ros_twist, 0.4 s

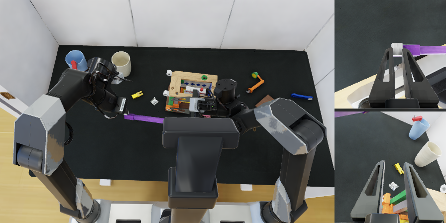R 320 26 206, 17 96 -22, 92 -7 39, 27. L 290 198 209, 7 -36 -93, -25 -91 33, 14. Camera -30 40 968, 39 1 -92, 1 -100 -1

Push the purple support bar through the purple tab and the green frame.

right_twist: {linear: {x: 0.096, y: -0.049, z: 0.023}, angular: {x: -0.19, y: 0.75, z: -0.90}}
right_gripper: {position: 0.027}
left_twist: {linear: {x: 0.237, y: 0.058, z: 0.024}, angular: {x: 0.23, y: -0.80, z: 0.24}}
left_gripper: {position: 0.000}
